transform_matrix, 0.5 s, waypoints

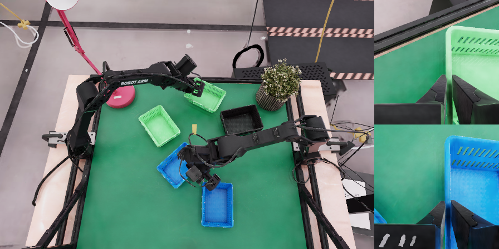R -96 11 73, -24 46 -86, 69 70 19, 5. L 288 19 74, 34 -40 -85, -45 -86 22, 5. Camera -276 19 1004, 38 1 -92, 2 -100 0
right matrix: -0.681 0.694 -0.235 -0.096 0.550 0.696 0.462 0.011 0.484 0.185 -0.855 0.073; gripper: 0.005
left matrix: 0.823 -0.452 0.344 0.288 -0.308 -0.864 -0.399 0.019 0.477 0.223 -0.850 0.074; gripper: 0.005

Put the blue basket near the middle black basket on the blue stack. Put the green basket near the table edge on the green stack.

right matrix: -0.837 0.382 -0.392 -0.150 0.253 0.905 0.341 -0.066 0.485 0.186 -0.854 0.157; gripper: 0.000
left matrix: 0.727 -0.641 0.247 0.226 -0.485 -0.734 -0.476 0.108 0.486 0.226 -0.844 0.155; gripper: 0.000
